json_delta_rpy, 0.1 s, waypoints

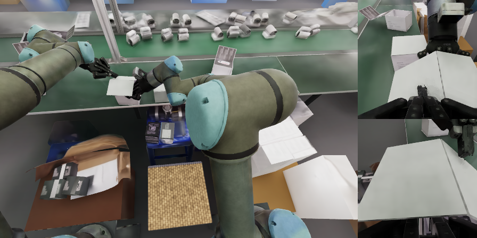R 628 185 85, 8 76 -65, 99 -11 0, 15. L 693 244 161, -9 -76 -64, -99 11 0, 0. Camera 74 9 737, 51 -8 -86, -10 -99 4

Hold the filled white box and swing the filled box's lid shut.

{"right": {"position": {"x": -1.1, "y": -9.7, "z": 7.0}, "rotation": {"roll": -0.3, "pitch": 0.1, "yaw": 0.5}}, "left": {"position": {"x": -3.1, "y": 1.2, "z": 0.6}, "rotation": {"roll": 0.1, "pitch": -0.2, "yaw": 0.0}}}
